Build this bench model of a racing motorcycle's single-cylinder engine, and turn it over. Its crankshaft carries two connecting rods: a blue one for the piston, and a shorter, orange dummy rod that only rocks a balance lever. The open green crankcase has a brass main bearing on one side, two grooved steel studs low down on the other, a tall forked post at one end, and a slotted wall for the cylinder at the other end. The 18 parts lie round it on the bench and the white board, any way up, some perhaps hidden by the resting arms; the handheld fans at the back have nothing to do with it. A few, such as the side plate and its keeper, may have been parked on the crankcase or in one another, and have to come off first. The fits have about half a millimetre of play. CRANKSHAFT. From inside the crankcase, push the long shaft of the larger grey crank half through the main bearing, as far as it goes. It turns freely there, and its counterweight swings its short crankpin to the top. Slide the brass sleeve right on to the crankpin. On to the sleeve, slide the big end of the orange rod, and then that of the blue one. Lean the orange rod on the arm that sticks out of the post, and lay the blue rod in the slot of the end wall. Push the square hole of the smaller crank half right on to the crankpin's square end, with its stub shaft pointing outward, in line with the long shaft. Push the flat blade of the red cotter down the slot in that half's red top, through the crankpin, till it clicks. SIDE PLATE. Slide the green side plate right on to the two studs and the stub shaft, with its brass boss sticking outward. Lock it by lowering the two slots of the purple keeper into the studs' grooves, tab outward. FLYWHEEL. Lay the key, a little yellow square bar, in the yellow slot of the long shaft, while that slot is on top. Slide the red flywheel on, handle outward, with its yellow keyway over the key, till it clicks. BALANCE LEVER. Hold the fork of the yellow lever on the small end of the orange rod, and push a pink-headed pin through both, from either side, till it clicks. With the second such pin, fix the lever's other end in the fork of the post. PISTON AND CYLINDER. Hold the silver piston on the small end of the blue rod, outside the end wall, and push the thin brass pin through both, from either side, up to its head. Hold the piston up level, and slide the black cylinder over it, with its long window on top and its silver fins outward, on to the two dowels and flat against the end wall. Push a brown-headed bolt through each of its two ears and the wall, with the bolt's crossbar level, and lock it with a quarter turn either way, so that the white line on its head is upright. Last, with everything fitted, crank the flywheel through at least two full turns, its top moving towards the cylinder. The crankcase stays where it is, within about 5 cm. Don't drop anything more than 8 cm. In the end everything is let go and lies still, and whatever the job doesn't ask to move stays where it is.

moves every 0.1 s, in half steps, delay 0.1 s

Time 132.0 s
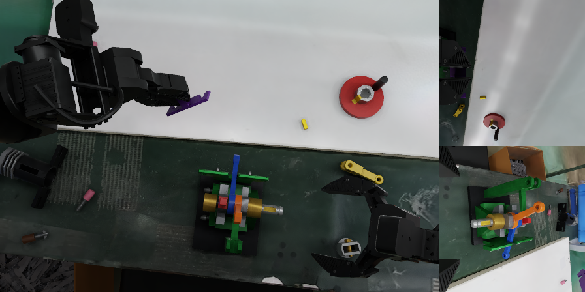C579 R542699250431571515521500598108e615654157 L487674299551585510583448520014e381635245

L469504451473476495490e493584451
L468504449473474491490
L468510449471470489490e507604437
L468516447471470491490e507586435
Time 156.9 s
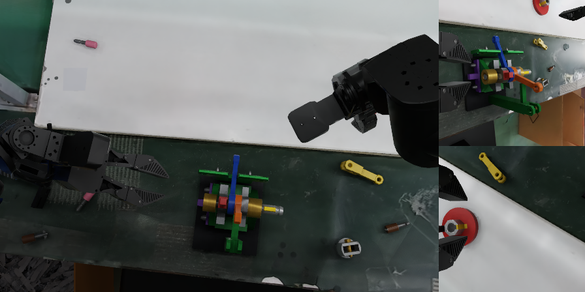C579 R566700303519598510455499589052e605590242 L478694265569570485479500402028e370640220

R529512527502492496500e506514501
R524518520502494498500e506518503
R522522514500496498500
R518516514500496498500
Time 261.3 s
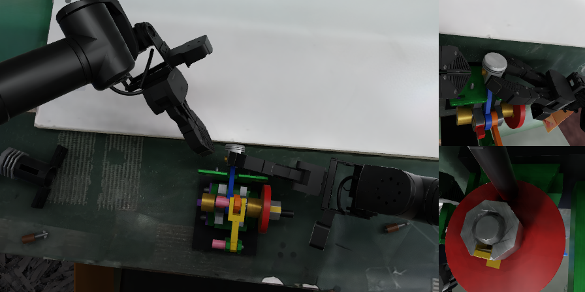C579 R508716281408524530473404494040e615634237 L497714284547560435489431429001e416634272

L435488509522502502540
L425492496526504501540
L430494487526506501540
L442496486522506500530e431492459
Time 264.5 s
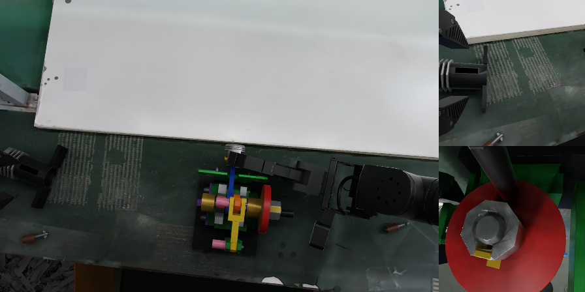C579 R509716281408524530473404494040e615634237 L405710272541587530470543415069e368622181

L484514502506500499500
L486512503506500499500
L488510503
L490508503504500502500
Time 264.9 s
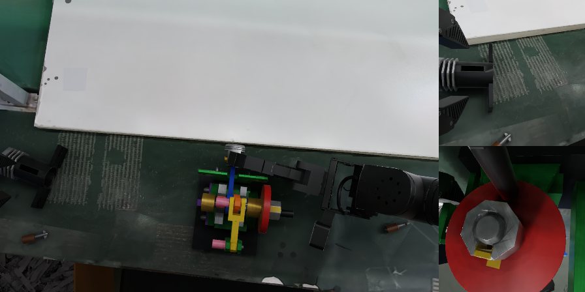C579 R509716281408524530473404494040e615634237 L402712272541585533470547417069e369623181

L490508503506500501500
L490508503
L490506501
L494502503
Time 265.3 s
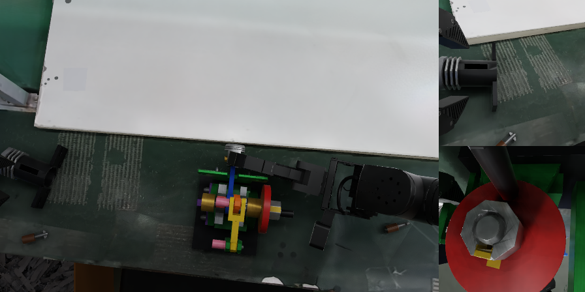C579 R509716281408524530473404494040e615634237 L400713273541584535469549418069e369623181

hold
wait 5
L511520509502500500500
L520538514
L523540512
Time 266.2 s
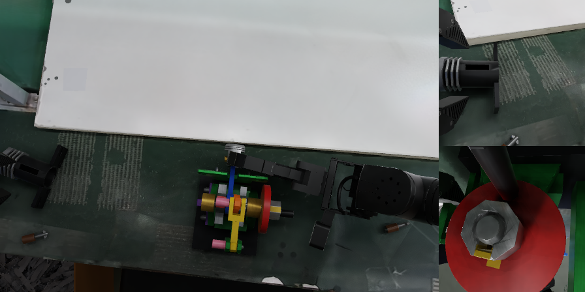C579 R509716281408524530473404494040e615634237 L401716274540584537469550419069e368624182

L513524507
L509520507
L509522507
L511520507
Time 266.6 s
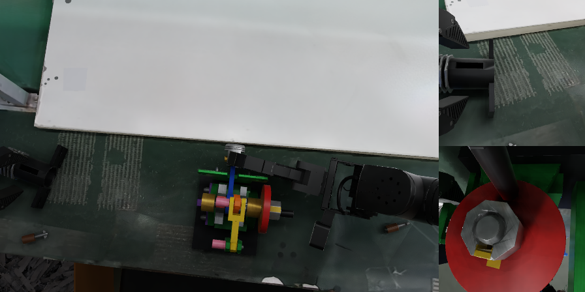C579 R509716281408524530473404494040e615634237 L404721276541584536469550419069e367625186

L507516505
L505512506e496494519
L502510504e498494516
L504510502
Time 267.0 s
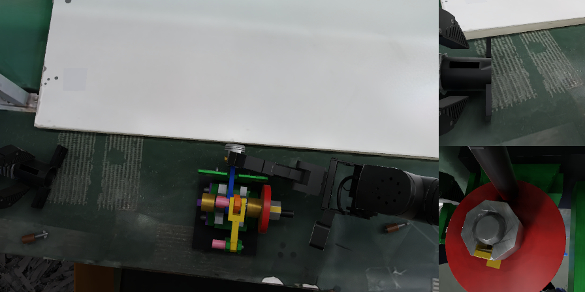C579 R509716281408524530473404494040e615634237 L406724277541584536469550419069e367625189

L502510504
L504512502
L502510502
L500506500500502500460
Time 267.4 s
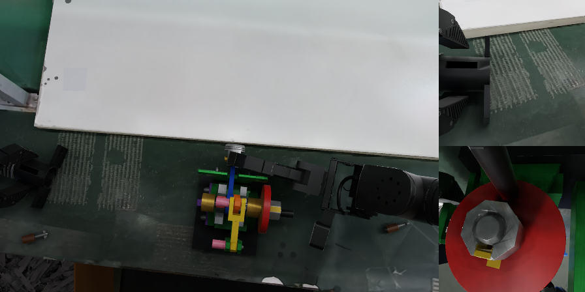C579 R509716281408524530473404494040e615634237 L407726278541584536469550419069e366625191

L500502500500502500460
L500500498500500500460
L500500498500500500460
L500500498500500500460
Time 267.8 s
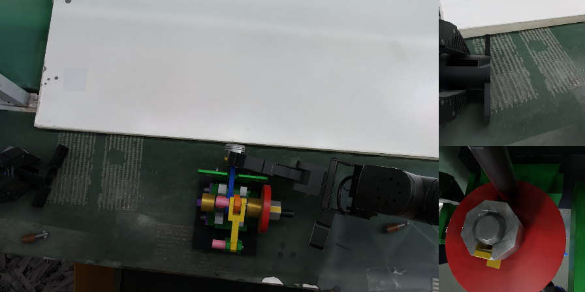C579 R509716281408524530473404494040e615634237 L407727278541584536469550419050e366625192

L500500498500500500460
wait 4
L502480500
L502460500
L519440510502510498490
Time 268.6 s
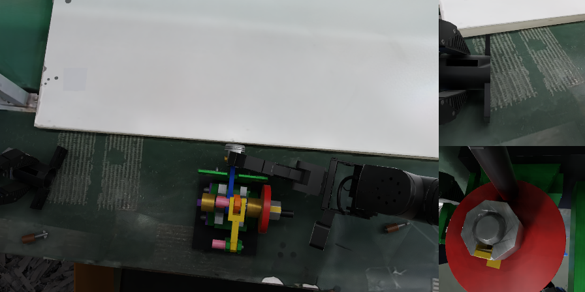C579 R509716281408524530473404494040e615634237 L406725277540584536469549419050e366625191

L534434514502518500490
L555432522504528500490
L571434524504536500490
L575450524504534500490e494492555
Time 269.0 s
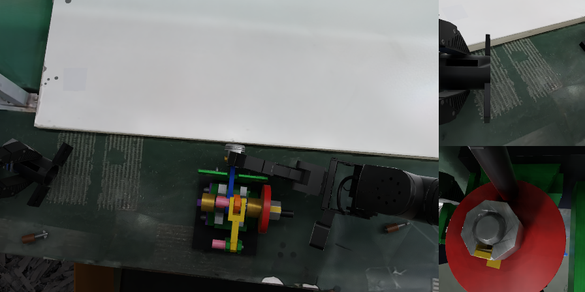C579 R509716281408524530473404494040e615634237 L414713279545584529457549424050e366624192

L571464524504528502490e496492555
L566474517502524500490
L568480519502522500490
L570484519502522500490
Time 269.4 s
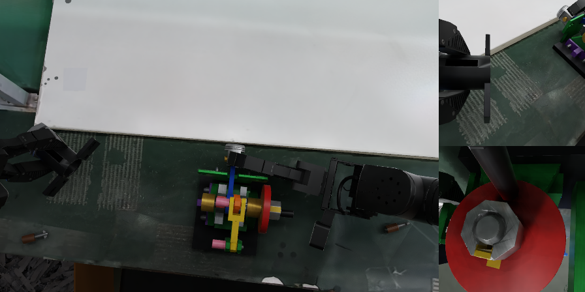C579 R509716281408524530473404494040e615634237 L428707283550584521443550435050e366624203

L575484520504522500490
L575488522504520500490
L575490522502520500490
L573490520502520500490
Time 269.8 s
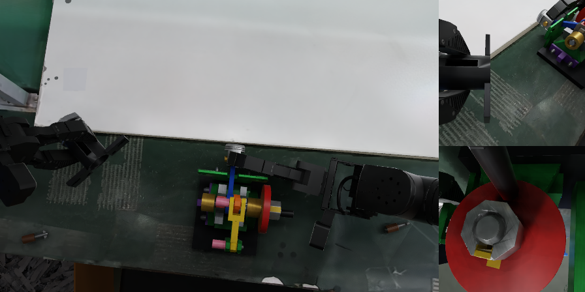C579 R509716281408524530473404494040e615634237 L442705286553584515434551445050e367626215

L571492523502518502490
L571494523502518502490
L573494522502518500490
L571496523502516500490
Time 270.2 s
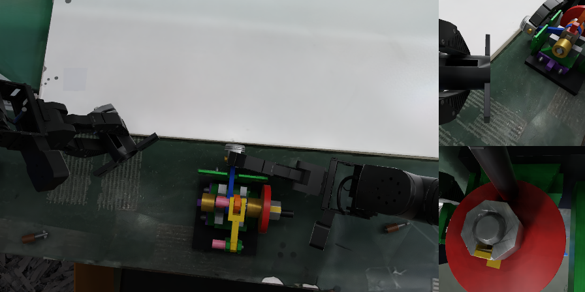C579 R509716281408524530473404494040e615634237 L457704290553584508426551456050e371627229

L573496522502516500490
L573496522500518500490e541528566
L571498523500518500490e545532566
L575500520502518498490
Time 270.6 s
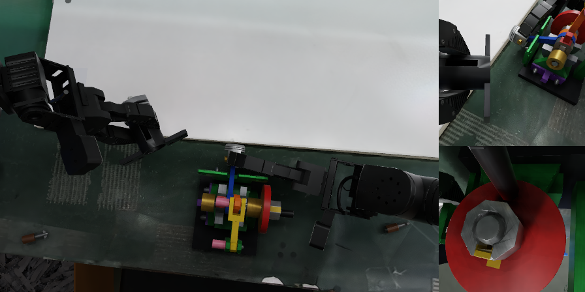C579 R509716281408524530473404494040e615634237 L471704293554584502421551466050e379630243

L573502520502520500490
L573502520502520500490
L571502524502520500490
L569504523502520502490
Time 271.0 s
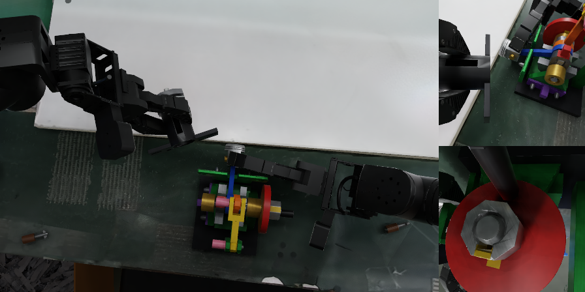C579 R509716281408524530473404494040e615634237 L486705296554584494417551478050e390635256

L569510523502520502490
L569514523502522502490e588526551
L565514521502522500490e591526544
L562518519500522498490
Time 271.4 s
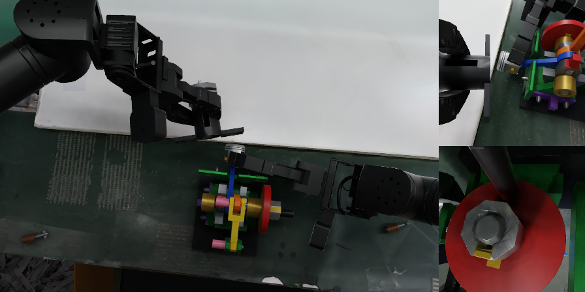C579 R509716281408524530473404494040e615634237 L500707300551585487414550493050e406638267

L550522519500522500490
L540522516502518502490
L530516515502512500490
L523512504500510500490
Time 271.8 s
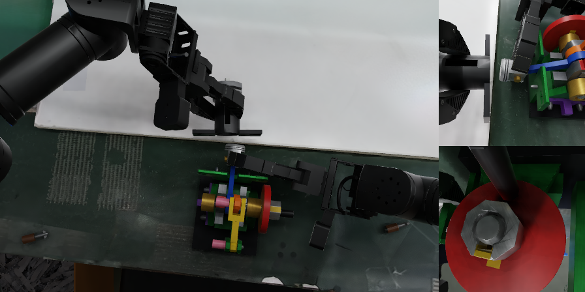C579 R509716281408524530473404494040e615634237 L509712302548585480414550506050e423640273

L515510494500508500490
L513508491500506500490
L511508491500504500490
L511506493500504500490
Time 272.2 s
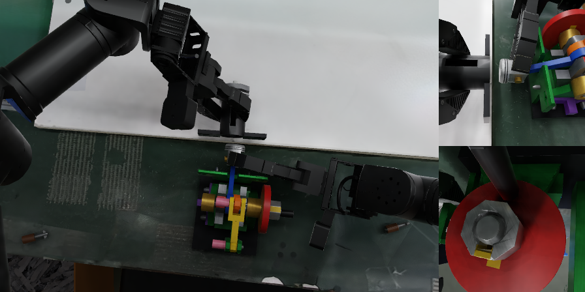C579 R509716281408524530473404494040e615634237 L511714301546586478414550511050e429641274

L511504493500506498490
L511504493
L510504495500504500490
L510502495
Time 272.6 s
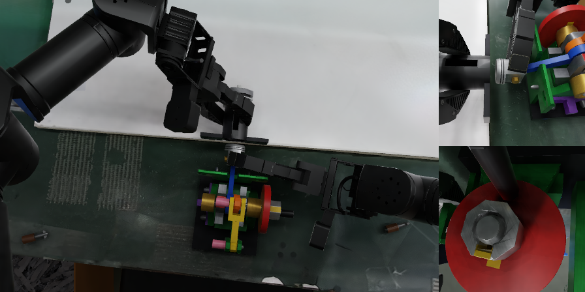C579 R509716281408524530473404494040e615634237 L513716299546586476414550514050e431642274

L508498497
L504498502
hold
hold
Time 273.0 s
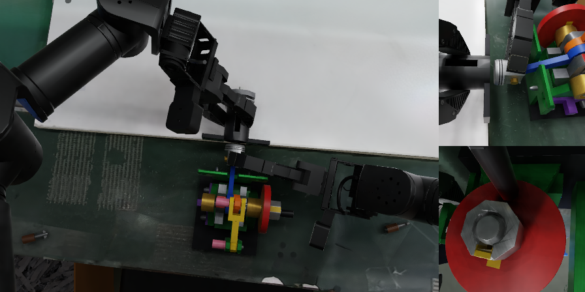C579 R509716281408524530473404494040e615634237 L514716299545586476414549515050e432642274

L504498500
L504496500
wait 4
L500500498500502498490
L500500496
L497500494
L497502490
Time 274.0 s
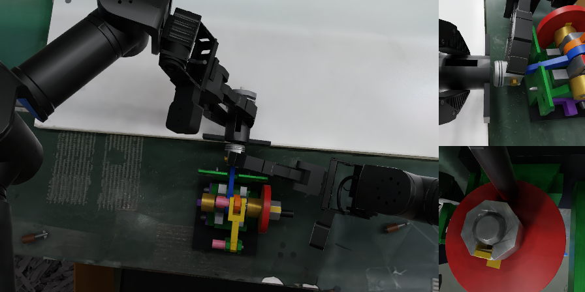C579 R509716281408524530473404494040e615634237 L514716298546585475415550516050e432642274

L497502488
L497502490
L497502492
L497502492
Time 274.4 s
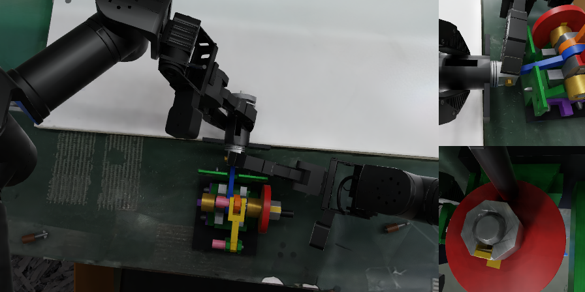C579 R509716281408524530473404494040e615634237 L514716297546585475415550516050e430642274

L497502490
L497502488
L499500488
L499500494
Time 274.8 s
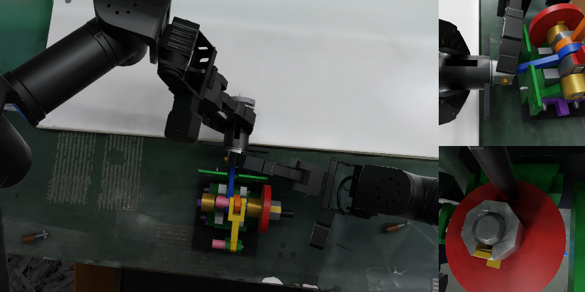C579 R509716281408524530473404494040e615634237 L513717295546585476415550515050e428643273

hold
hold
hold
R500500500500500500516
R500500500500500500516
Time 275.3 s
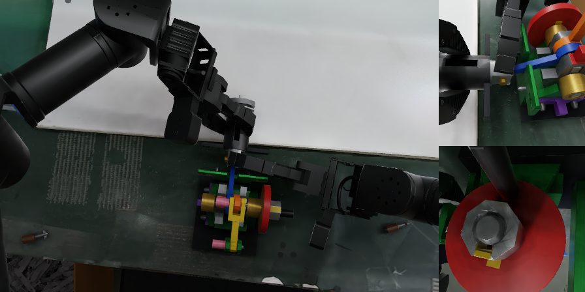C579 R509716281408524530473404494040e615634237 L513717294546585475415550516050e427643273

R500500500500500500514
R500500500500500500507
hold
hold
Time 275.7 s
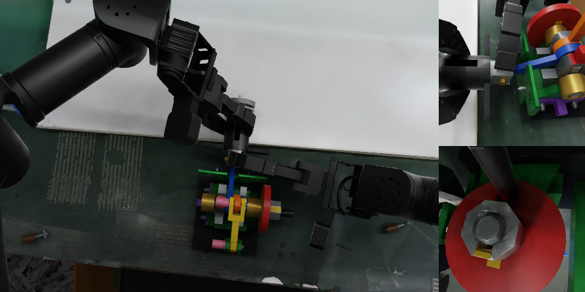C579 R509716281408524530473404494054e615634236 L513717294546585475415550516050e427643273

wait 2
R510498497
R517496494
R529494491
R533492488
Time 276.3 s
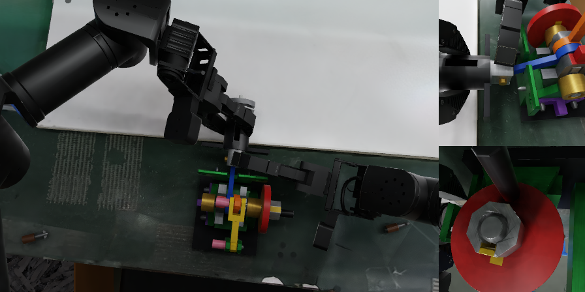C579 R511716280408523530474404494054e616633235 L513717294546585475415550516050e427643273

R545490485
R550486482
R551488484
R543490487
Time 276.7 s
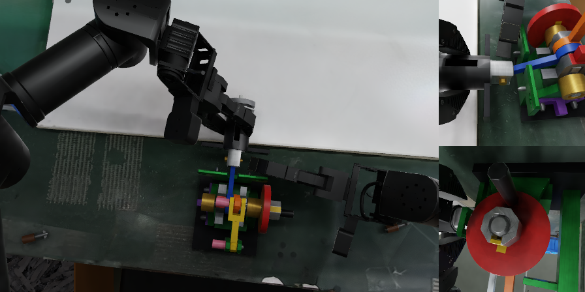C579 R519714277408524530474404494054e620630230 L513717294546585475415550516050e427643273

R535492488
R519496494
R515496494
R517496494e510500479
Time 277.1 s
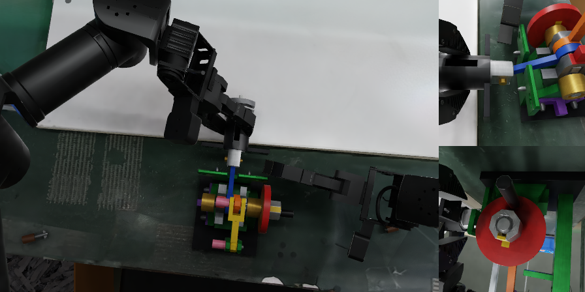C579 R525712276408524530474404494054e623628225 L513717294546585475415550516050e427643273

R519496494e512502479
R516496498
R514498497
R514496497
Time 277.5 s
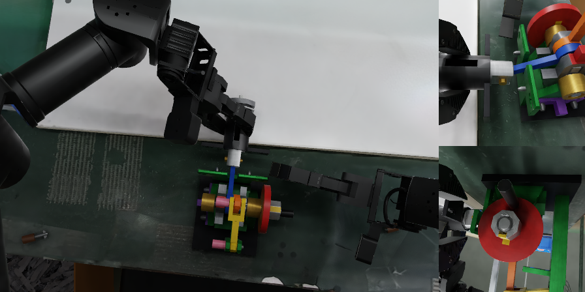C579 R528711275408524530474404494054e625628222 L513717294546585475415550516050e427643273

R513498495
R512500497
R506500497
hold
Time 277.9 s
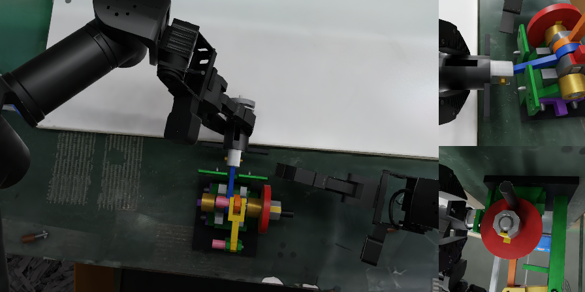C579 R530711274408523530474404494054e626628220 L513717294546585475415550516050e427643273

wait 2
L499500494
L499500490
L499500488
L499500488
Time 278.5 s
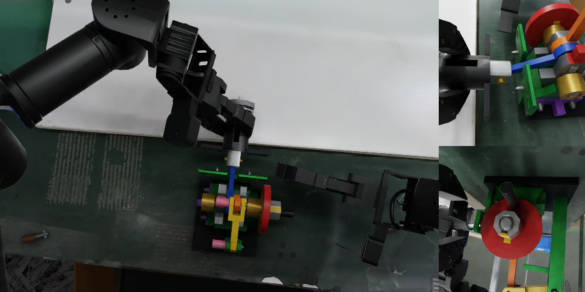C579 R531711274408524530474404494054e626627220 L513717293546585475415551515050e426643273

L499502488
L501502490502500498490
L501500490
L501500488
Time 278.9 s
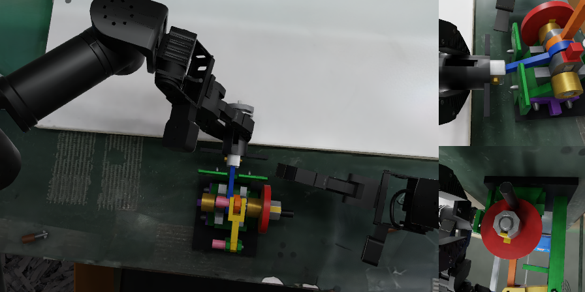C579 R531711274408524530474404494054e626627220 L513717292547585476415551516050e423644272

L501500488
L499500488502502500490
L499500488
L501500488
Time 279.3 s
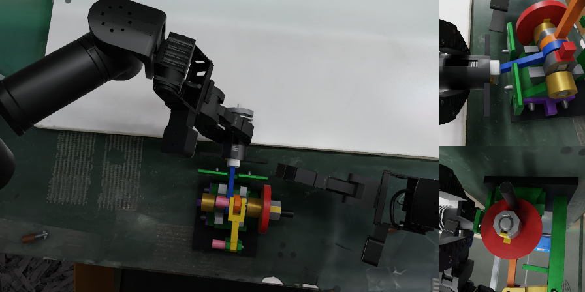C579 R531711274408524530474404494054e626627220 L512717289547585476416551516050e421644271

L501496490
L499492494496500502490
L499488494494500503490
L502492498
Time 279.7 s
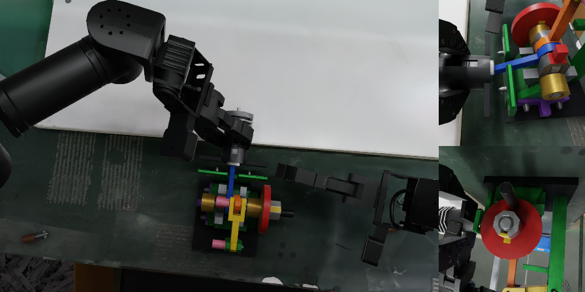C579 R531711274408524530474404494054e626627220 L512716288547585475415551515050e420644271

L502492496496500500490
L501490494492500501490
L499490494492500501490
L500494496
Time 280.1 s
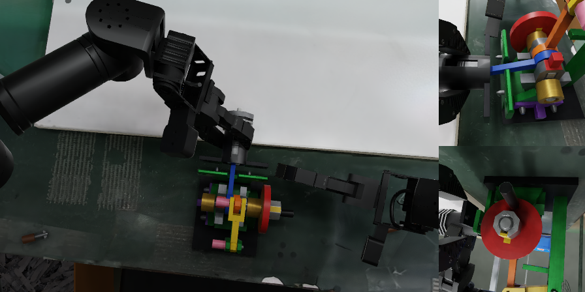C579 R531711274408524530474404494054e626627220 L512714287546584472415551513050e421643272

L500492496496500502490
L500490496494500503490
L502488496494502503490
L500492496
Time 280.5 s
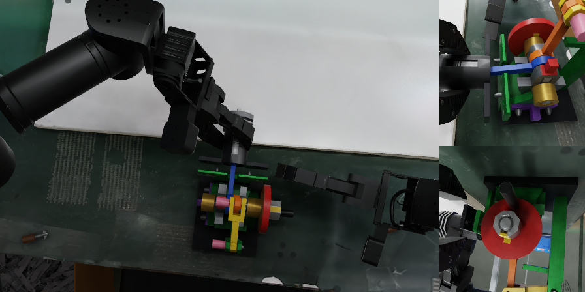C579 R531711274408524530474404494054e626627220 L512713286546583469415551511050e422643272

L502496498
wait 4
L502500498
L501500494
L501500490
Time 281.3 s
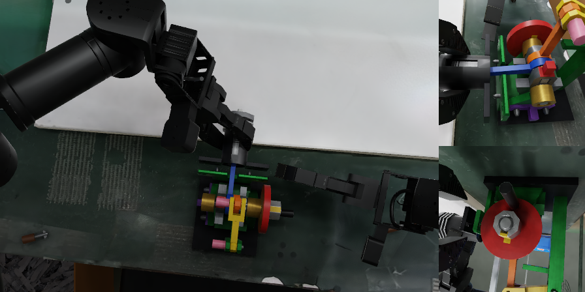C579 R531711274408524530474404494054e626627220 L512712286545583468414550511050e423642272

L499500488
L497502492
L497502492
L497502490
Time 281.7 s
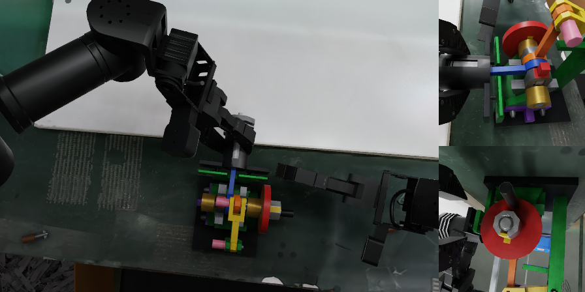C579 R531711274408524530474404494054e626627220 L512712284545583468414550511050e422642272

L497502488
L498502486
L498500486
L499500490
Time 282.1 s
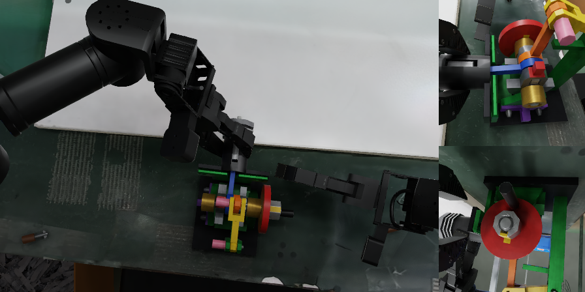C579 R531711274408524530474404494054e626627220 L512712282545584468414550511050e420642271

L499500492
L501500494
L501500494
L499500494
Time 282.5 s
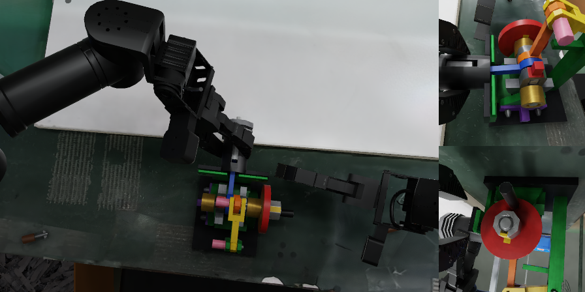C579 R531711274408524530474404494054e626627220 L512712282545584468414550511050e419642271

L499500494
L501500494
L501500494
L499500494
R504500498506496499500 L499500494
R510500495512492499500 L501500494
R518500496518490496481 L501500494
R522502496522488496481 L501500494
R528500495528486495485 L501500494
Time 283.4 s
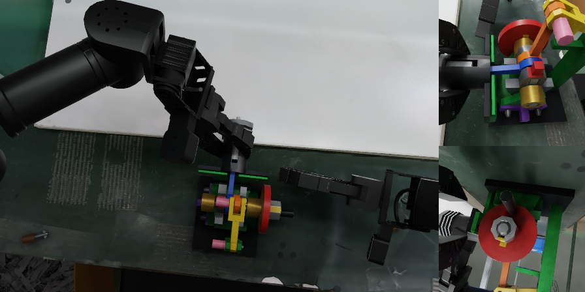C579 R532711272406522526473405483046e626627220 L512712282545584468414550511050e419642271

R531502491531484493494 L501500494
R537500488531482491500 L501500494
R541500488531482491500 L501500494
R545498489531482491500 L501500494
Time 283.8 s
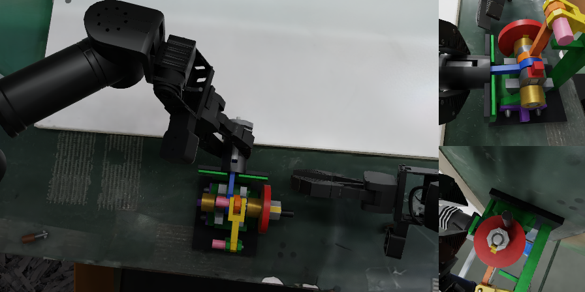C579 R539711269404523518472413459036e627627218 L512712282545584468414550511050e419642271

R549500485531482491500 L501500494
R553498484531484489500 L501500494
R556500482531484489500 L501500494
R559498484529482489500 L501500494
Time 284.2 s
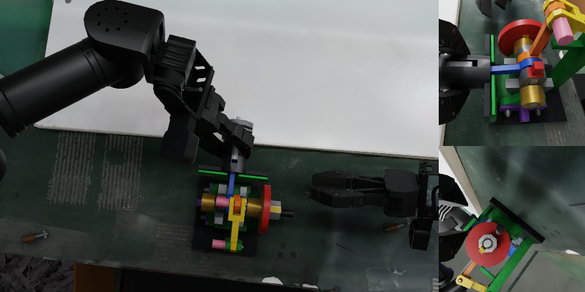C579 R548711265404527511473427438036e629625212 L512712282545584468414550511050e419642271

R561500483529482487500 L501500494
R561498483529482485500e511500455 L501500494
R560498481529482485500e511502453 L501500494
R561496483529482485500 L501500494
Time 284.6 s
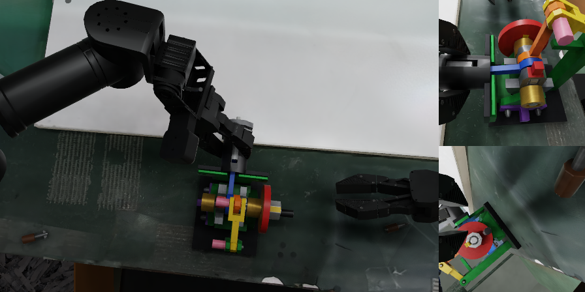C579 R560711261406535503477444420036e631625205 L512712282545584468414550511050e419642271

R560498481526480483500 L501500494
R559496484526480483500 L501500494
R557496486526480483500 L501500494
R555496486526480481500 L501500494
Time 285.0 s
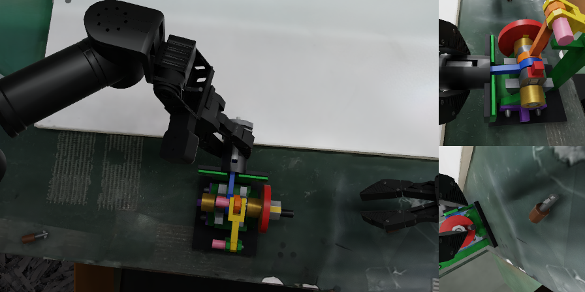C579 R572711255411546496484462409036e632624197 L512712282545584468414550511050e419642271

R553496486524480479500 L501500494
R547494487524478479500 L501500494
R545494489522478480500 L501500494
R541494490522478480500 L501500494
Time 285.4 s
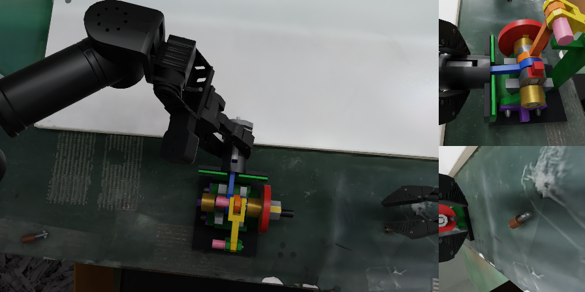C579 R583712251421560491495479402036e633625189 L512712282545584468414550511050e419642271

R539494490520478478500 L501500494
R533494492520478478500 L501500494
R530494495518478476500 L501500494
R525496493516476476500e500490482 L501500494
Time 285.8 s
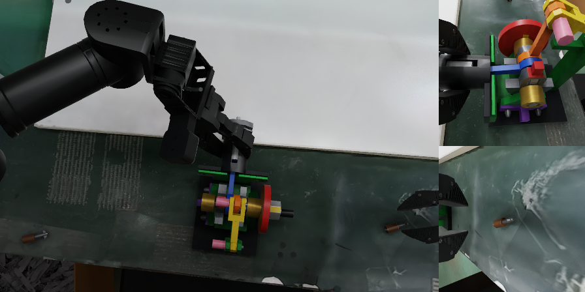C579 R591712249434574488509492401036e632625183 L512712282545584468414550511050e419642271

R522496496516478476500e500486484 L501500494
R511498495508486485500 L501500494
R501506494505492491500 L501500494
R499512494503494494500 L501500494
